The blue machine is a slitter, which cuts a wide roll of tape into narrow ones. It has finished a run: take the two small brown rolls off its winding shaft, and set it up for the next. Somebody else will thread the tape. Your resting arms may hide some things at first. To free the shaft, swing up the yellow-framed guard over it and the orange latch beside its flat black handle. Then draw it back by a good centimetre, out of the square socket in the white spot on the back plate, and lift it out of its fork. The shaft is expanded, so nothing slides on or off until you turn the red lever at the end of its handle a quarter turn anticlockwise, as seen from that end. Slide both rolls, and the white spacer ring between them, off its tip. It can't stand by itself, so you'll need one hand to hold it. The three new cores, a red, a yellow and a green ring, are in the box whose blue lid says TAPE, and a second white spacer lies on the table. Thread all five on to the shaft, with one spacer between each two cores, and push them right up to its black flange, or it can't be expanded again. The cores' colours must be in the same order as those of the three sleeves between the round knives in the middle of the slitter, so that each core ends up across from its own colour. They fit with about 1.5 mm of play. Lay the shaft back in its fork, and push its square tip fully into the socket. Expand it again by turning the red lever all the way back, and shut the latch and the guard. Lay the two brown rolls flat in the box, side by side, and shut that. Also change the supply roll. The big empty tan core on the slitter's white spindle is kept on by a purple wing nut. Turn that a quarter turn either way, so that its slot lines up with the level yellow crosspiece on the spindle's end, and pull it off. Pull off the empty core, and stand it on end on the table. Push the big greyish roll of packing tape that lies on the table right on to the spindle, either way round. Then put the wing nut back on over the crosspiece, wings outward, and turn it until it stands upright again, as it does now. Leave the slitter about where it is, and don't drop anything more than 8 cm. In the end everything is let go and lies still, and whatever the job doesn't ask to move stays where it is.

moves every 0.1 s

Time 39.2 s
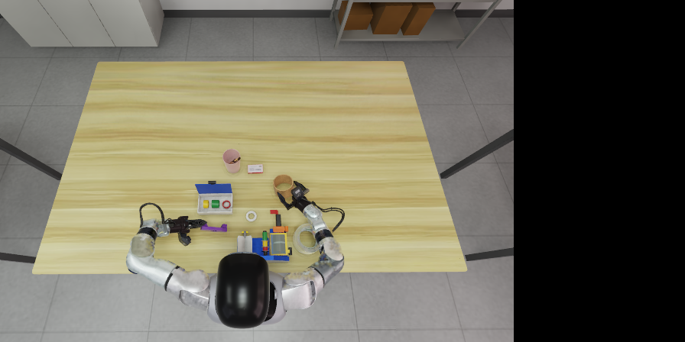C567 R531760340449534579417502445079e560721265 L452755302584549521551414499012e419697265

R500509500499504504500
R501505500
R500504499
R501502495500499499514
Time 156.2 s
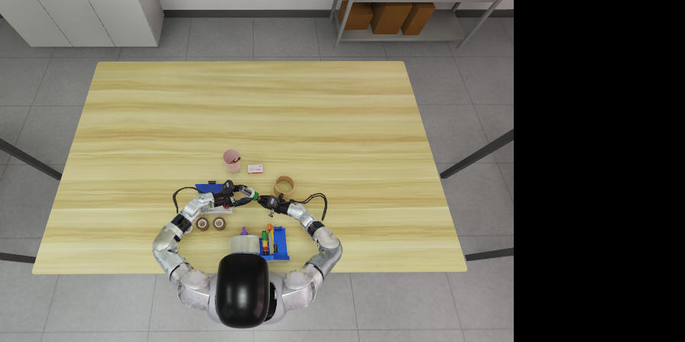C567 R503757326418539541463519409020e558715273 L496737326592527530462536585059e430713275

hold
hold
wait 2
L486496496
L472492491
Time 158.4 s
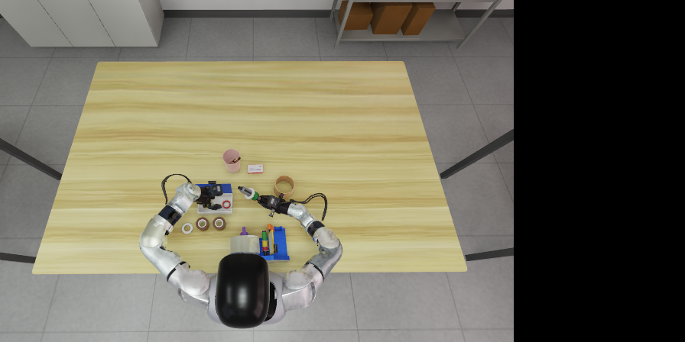C567 R503757326418539541463519409020e558715273 L466747321548587511472504596054e427696277

L480513501501505523494
L480512501501505523495
L480511501501506523500
L480511502501506522500
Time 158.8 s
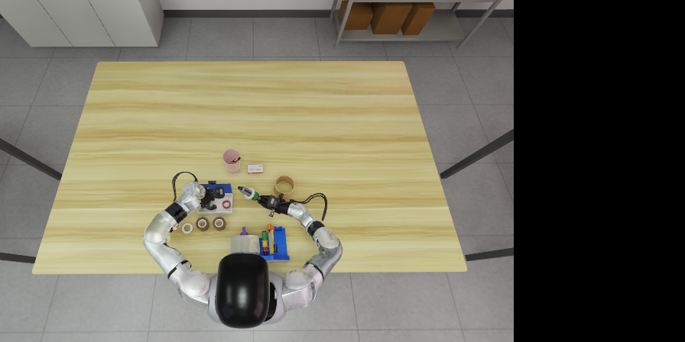C567 R503757326418539541463519409020e558715273 L460751321524597508480497598048e430694280

L480511502502506522500
L479511502502506523500
L479510502502506523500
L481509503501506523495
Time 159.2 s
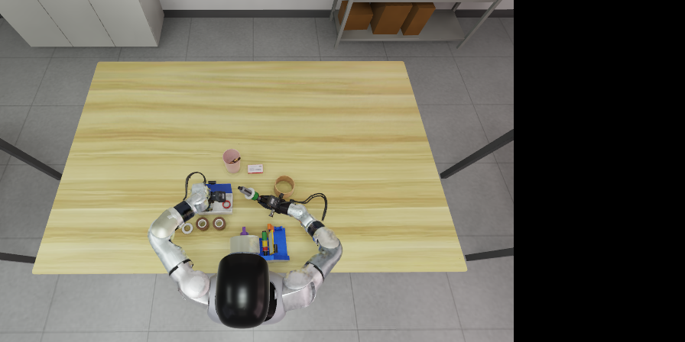C567 R503757326418539541463519409020e558715273 L454755321499600508490492599047e434693283

L483509504502506523495
L486510506502503516495
L488510507502500509500
L491510508502499503500
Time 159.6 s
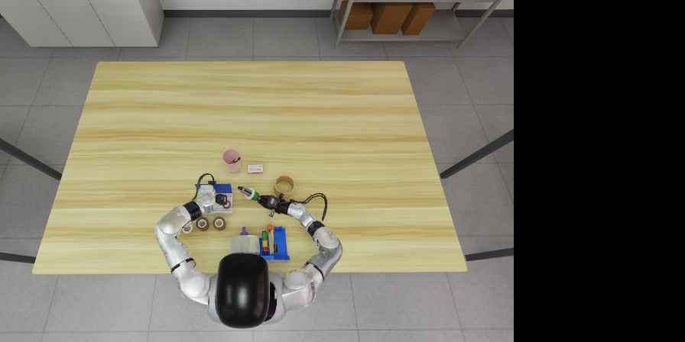C567 R503757326418539541463519409020e558715273 L451759321484598509497491600042e437695285

L493509507e501511500
L494508506
L497505507
L498505507
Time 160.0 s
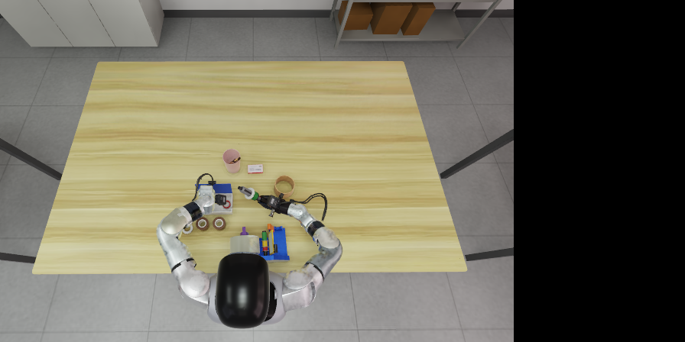C567 R503757326418539541463519409020e558715273 L450763322484598509497490599042e438698285

L497506506501500502500
L496503505
L496500504
L496500502
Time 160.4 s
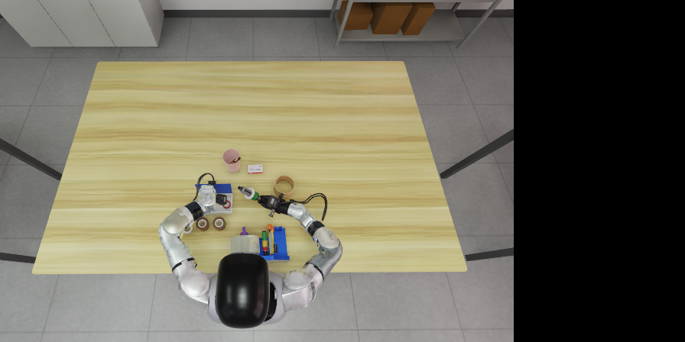C567 R503757326418539541463519409020e558715273 L450764323483598509497490599042e439699285

L496500502
L496500502
L496500502
L497500502
L498500501
hold
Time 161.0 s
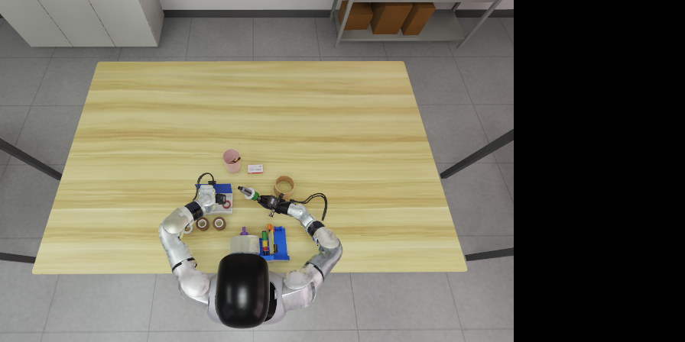C567 R503757326418539541463519409020e558715273 L449764324482598510497489599042e439699285

hold
hold
L498507501
L497513502501499500500
L496516502
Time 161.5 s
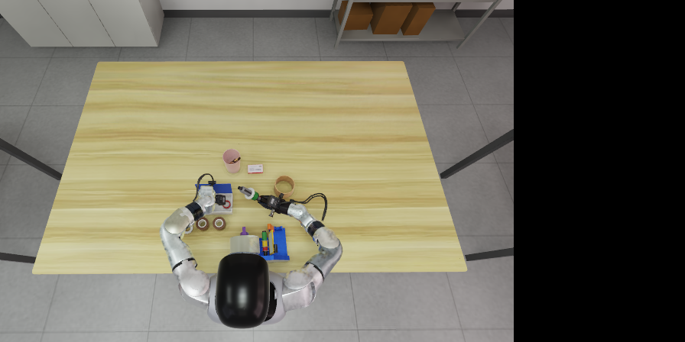C567 R503757326418539541463519409020e558715273 L449767324482598510497489599042e439701285

L496514503
L497512504
L498511504
L499507503500499499494
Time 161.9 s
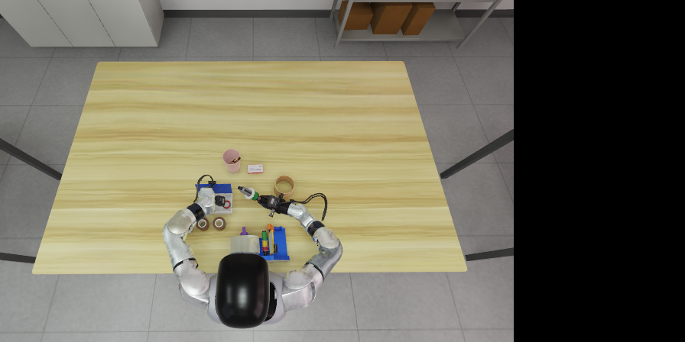C567 R503757326418539541463519409020e558715273 L448772324482598510496489599040e440704285

L499502502500499499494
L500500501500500499488
L501500500500500500488
L500500500500500500488
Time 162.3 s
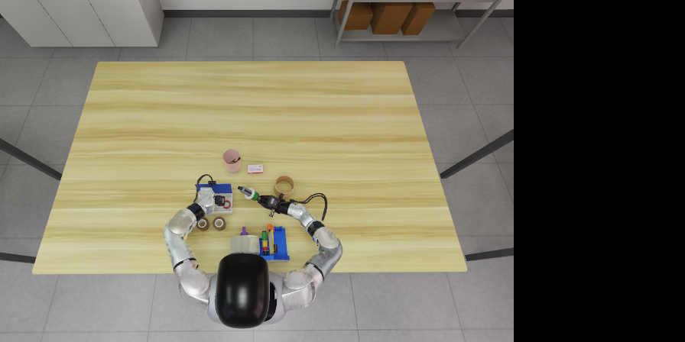C567 R503757326418539541463519409020e558715273 L448772325482598510496489599034e440704285

L500500500500500500494
L500500500500500500494
L500484498500500500494
L499469496500500500504
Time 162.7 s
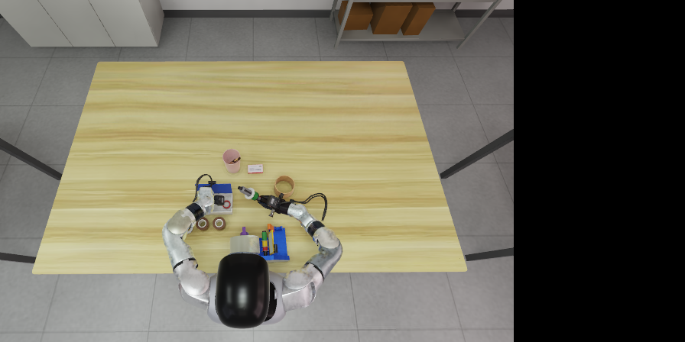C567 R503757326418539541463519409020e558715273 L447769325481598511496488599034e439703285

L503462496501499496500
L508466495500499492500
L512475496501497486500
L516480499502496481500
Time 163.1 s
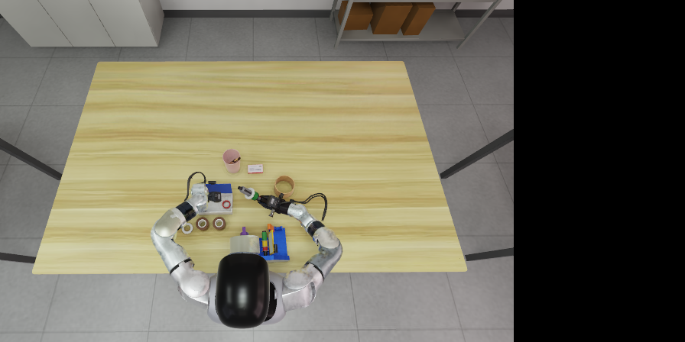C567 R503757326418539541463519409020e558715273 L447758324490599512491487599034e433696282

L518483501503495477500
L520484501503495476500
L520484501503495476500
L521482502503495476500
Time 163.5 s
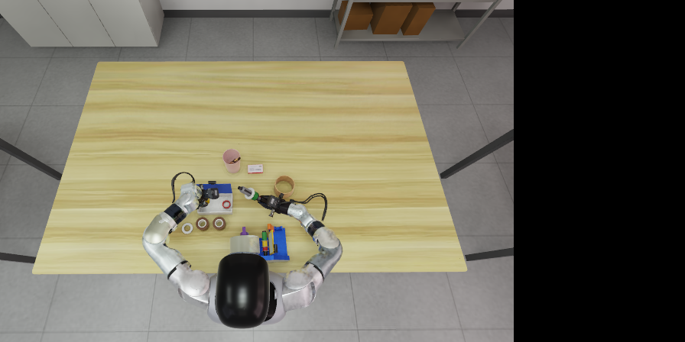C567 R503757326418539541463519409020e558715273 L451753324514598515480488597034e428695278

L520482502504495476500
L520481502504495476500
L520481502504495476500
L520480503504495476500
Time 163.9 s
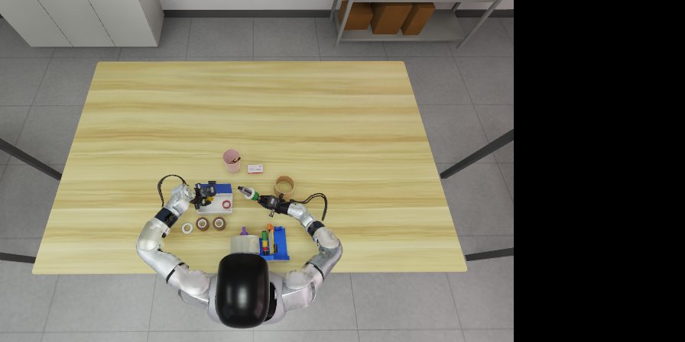C567 R503757326418539541463519409020e558715273 L456748324538590521469491595034e424696274

L519479503504495476500
L519478503504495476500
L518478503505495475500
L518478503505495475500
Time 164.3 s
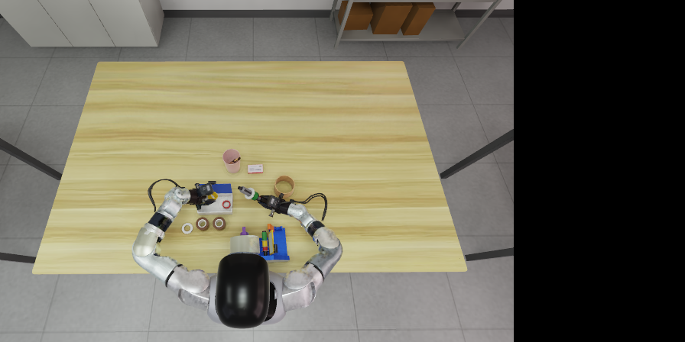C567 R503757326418539541463519409020e558715273 L461744325558577527461497592034e421697270

L518477503505494475500
L518475504505494476500
L517476503505494476500
L516476503505495476500
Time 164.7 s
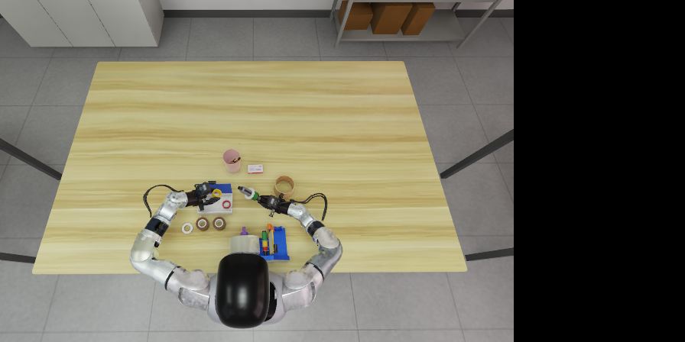C567 R503757326418539541463519409020e558715273 L466738325573558535454505589034e420700267

L515475503505495475500
L515474504505494475500e498515492
L515474504505494475500e499516492
L515473504505494476500
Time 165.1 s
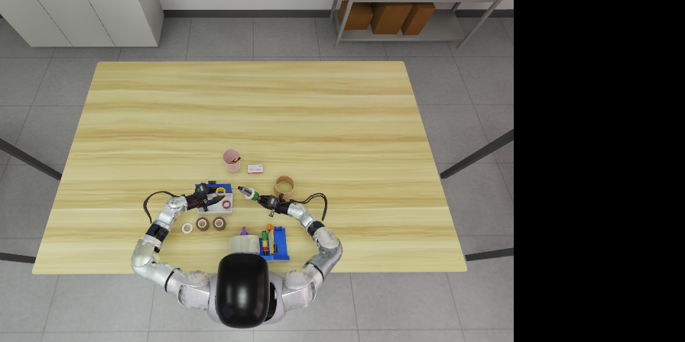C567 R503757326418539541463519409020e558715273 L470733326583535543449515585034e419705264

L514471505506494476500
L514474503505494476500
L513474502505494476500
L512474502505493476500
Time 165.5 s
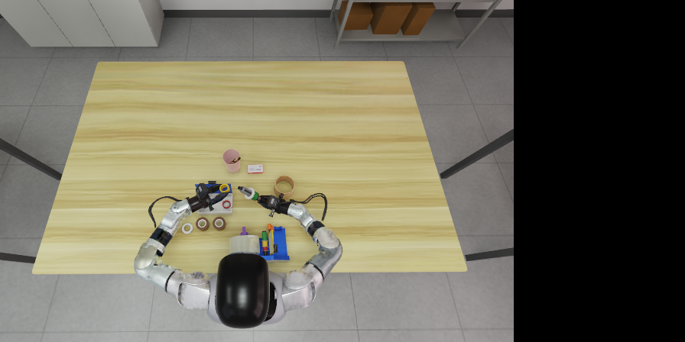C567 R503757326418539541463519409020e558715273 L475727327585511551448525582034e420711262

L511474502505493476500
L510475502505494476500
L510477502505494476500
L510479502504493476500
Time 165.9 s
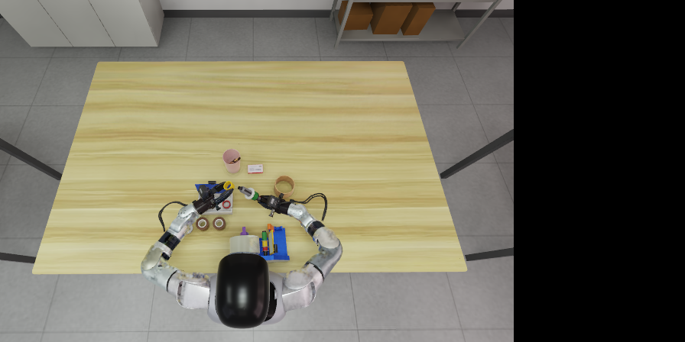C567 R503757326418539541463519409020e558715273 L479721328580486558450535579034e422717261

L509487501503495483500
L508494500502497491500
L506499499502499496500
L507504499
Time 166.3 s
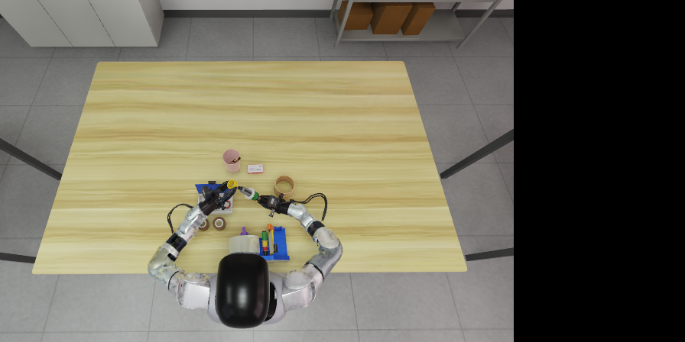C567 R503757326418539541463519409020e558715273 L482719329576475560451539578034e425722261

L507504499500500498500
L507504498500500498500
L507503498501500497500
L504502498
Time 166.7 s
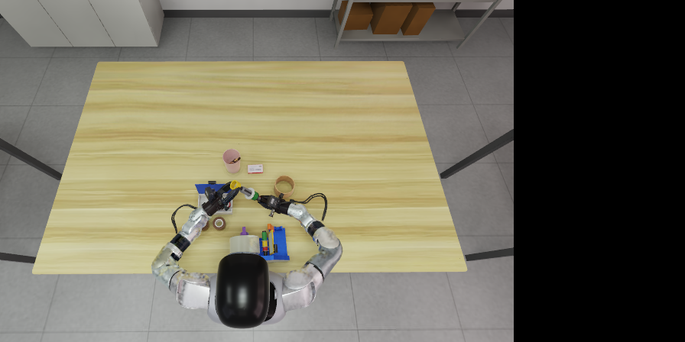C567 R503757326418539541463519409020e558715273 L484721329575474560451540578034e427724262

L502501498
L501499498
L501499498
L501499498
L501498498
L501498498
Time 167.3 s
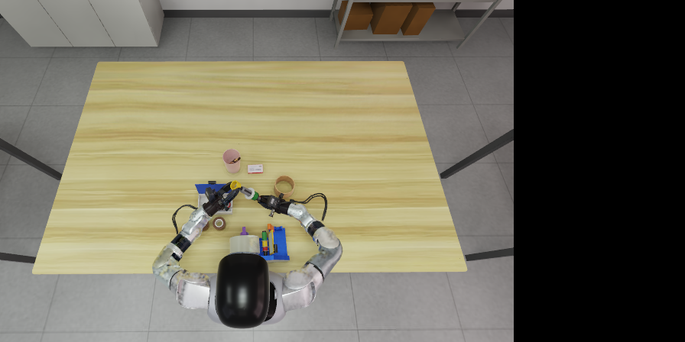C567 R503757326418539541463519409020e558715273 L484721328575473560451540578034e428725262

L501498498
hold
hold
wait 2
L503505500498500503500
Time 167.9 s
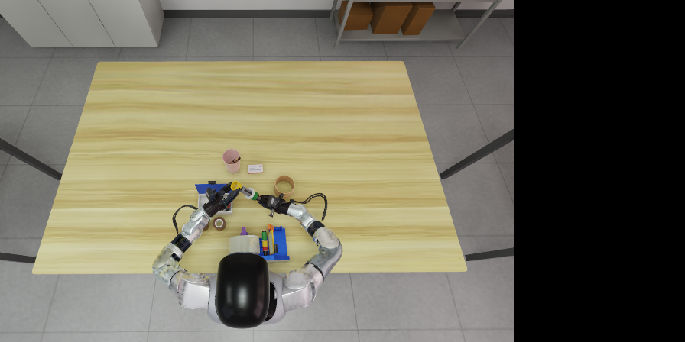C567 R503757326418539541463519409020e558715273 L485721328575473560452540578034e428725262

L507510500497501505500
L511515500497502504500
L512516499499502503500
L513519500
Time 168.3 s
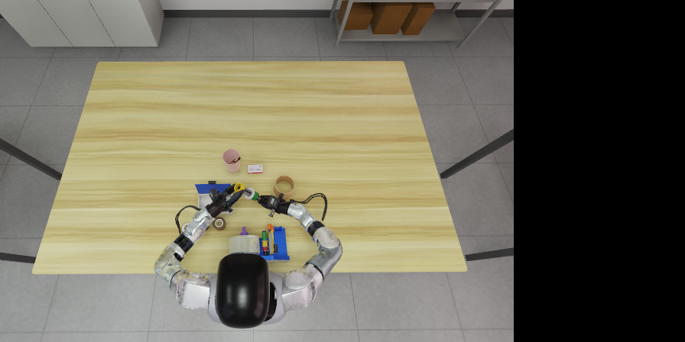C567 R503757326418539541463519409020e558715273 L488725328577477560452541577034e429726262

L512518499
L509514500
L507511499
L508511499
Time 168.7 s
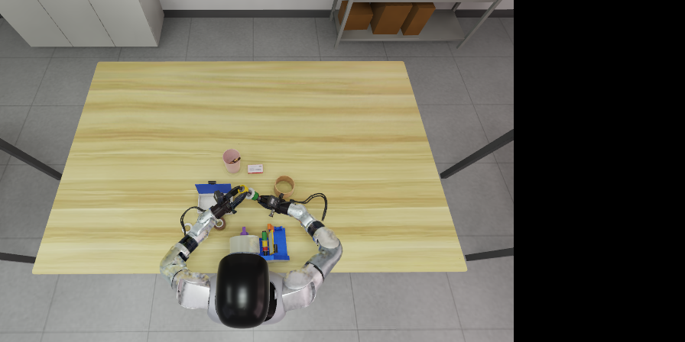C567 R503757326418539541463519409020e558715273 L491730328577477560451540578034e432729263

L508511499
L507510499
L506509499
L506509499
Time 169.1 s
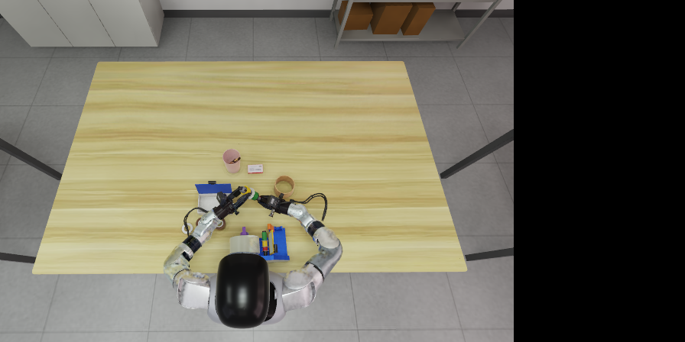C567 R503757326418539542463519409020e558715273 L493733328577477560451540578034e435730263

L506509499
L505508499
L503505499500500501516
L502503499500500501516
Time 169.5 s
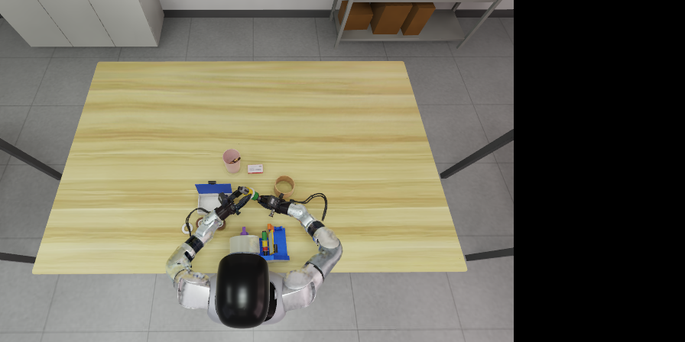C567 R503757326418539541463519409020e558715273 L494734328577477560451540578043e436731263

L502502499500501501511
L502502498
L502503498
L502502499
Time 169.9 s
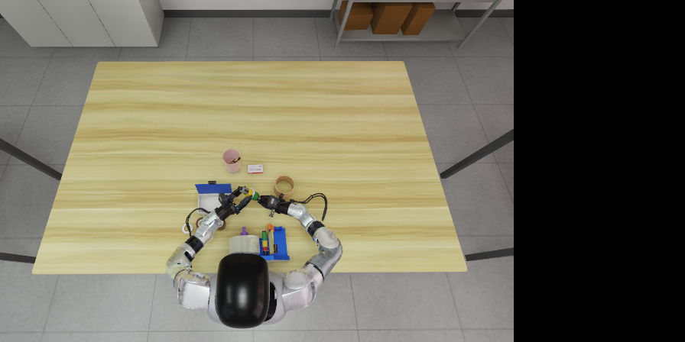C567 R503757326418539541463519409020e558715273 L494734327577477560451540578050e436731263

hold
hold
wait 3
L489503491
L477506482
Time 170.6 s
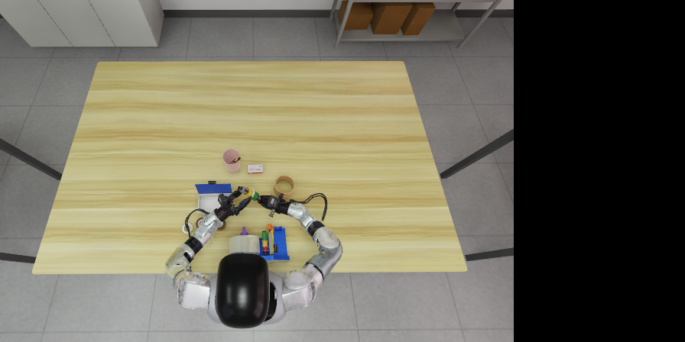C567 R503757326418539541463519409020e558715273 L492737325578479559451540578050e435731262

L478504482
L476501484500500501500
L472504483499500504500
L476503486499500504500
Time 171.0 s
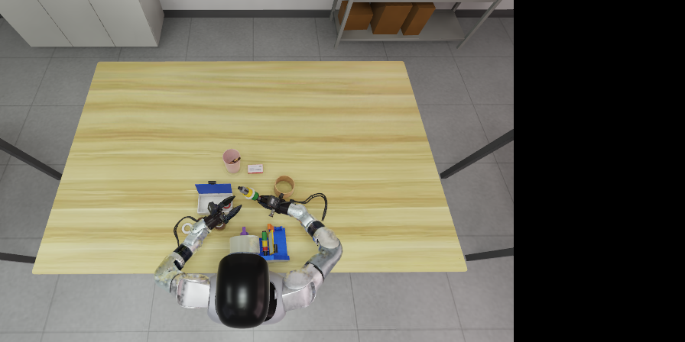C567 R503757326418539541463519409020e558715273 L483739319579484559450538578050e428728255

L476504488497500507500
L469507489495500513500
L476506492496500511500
L477506492495501511505
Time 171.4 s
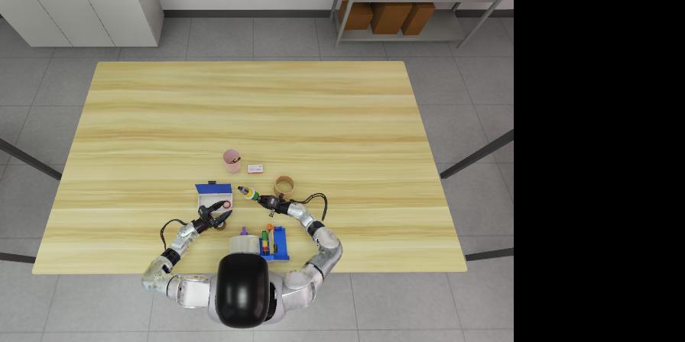C567 R503757326418539541463519409020e558715273 L475742315581498558446533577051e421721251

L471509490494501514505
L475507492495500511500
L476507492496500511500
L471509490495500514500
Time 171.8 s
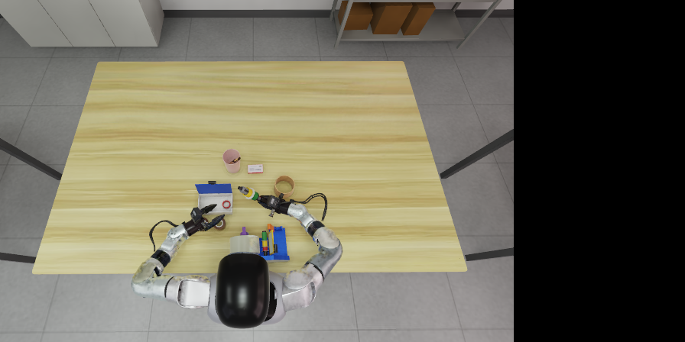C567 R503757326418539541463519409020e558715273 L466745312581514556442528577054e417714249

L475508492496500512500
L476507491495500512500
L470510490495500516500
L474508492496500513500
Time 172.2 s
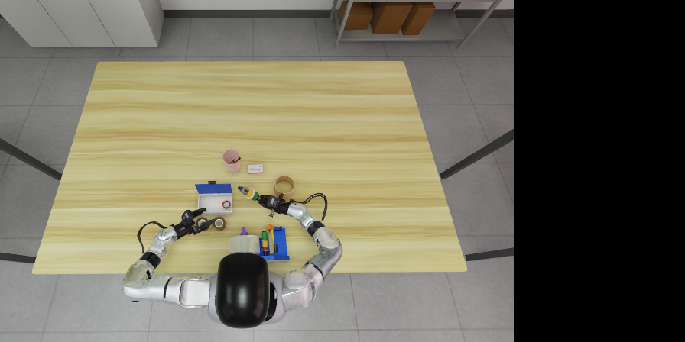C567 R503757326418539541463519409020e558715273 L456748308578531554438522576054e414706247

L474509492496501513506
L467511490494500516506
L458514486493500521505
L458515485493501522500
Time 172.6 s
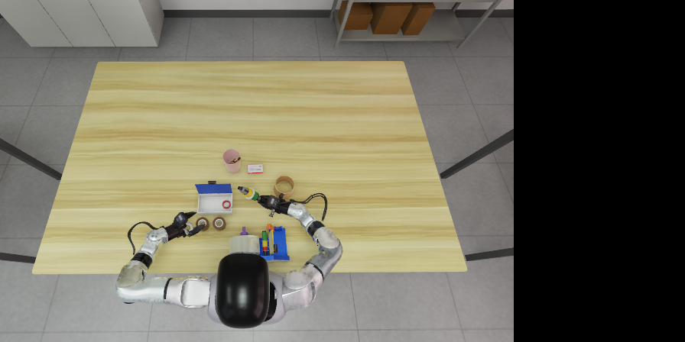C567 R503757326418539541463519409020e558715273 L446751304571549550437514576060e413700247

L472511490495500515500
L471511490495500515500
L465513488494500517500
L470510490495500514500
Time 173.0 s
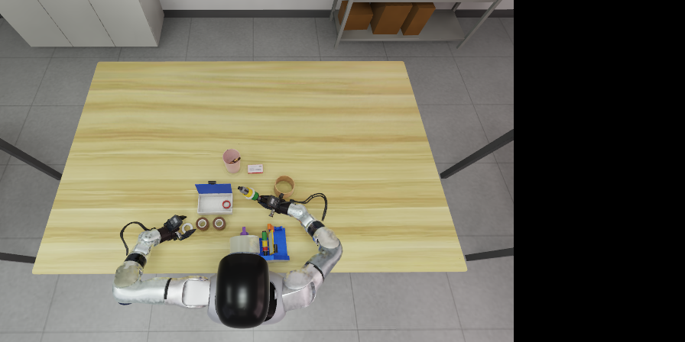C567 R503757326418539541463519409020e558715273 L437755301562563546437507577061e413696246

L471512491495499514505
L471514491495499515500
L471513491495499516500
L480514495497499510500
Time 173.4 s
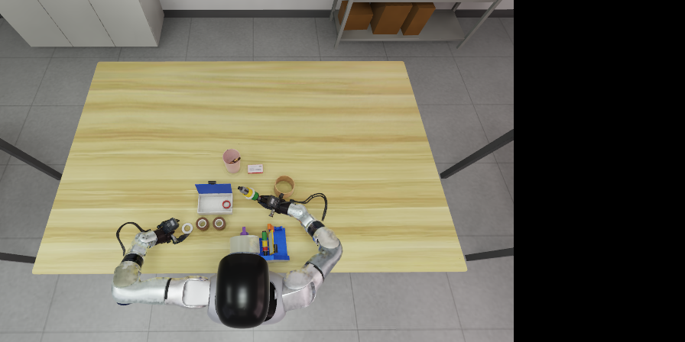C567 R503757326418539541463519409020e558715273 L430759298553574541437502578065e413695246

L488515499498499506500
L492515501499499503500
L491512501499498503500
L491510500500498503500
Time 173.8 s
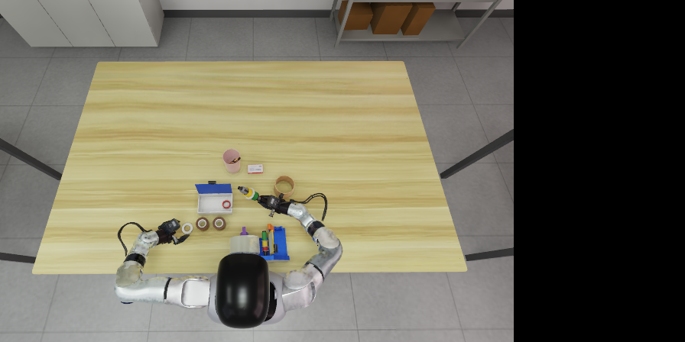C567 R503757326418539541463519409020e558715273 L430764298552575541437501578065e413699247

L492509501
L493508501
L493508501
L493507501
